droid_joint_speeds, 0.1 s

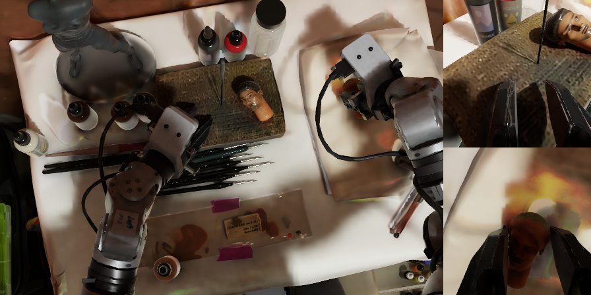R joints -46 -39 18 19 17 68 34, 351 -207 26, 37 20 -91, 46 -89 -1, 34. L joints -22 22 -15 -7 -9 39 -24, 338 34 45, 64 -61 -47, -68 -73 2, 24. Camera 154 29 870, 16 -2 -99, -15 -99 0

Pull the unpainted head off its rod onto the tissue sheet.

[0.01, 0.00, 0.00, -0.02, 0.01, 0.01, -0.01, 1.00, 0.48, 0.37, 0.71, -1.21, -0.35, 0.92, -0.01, 0.69]
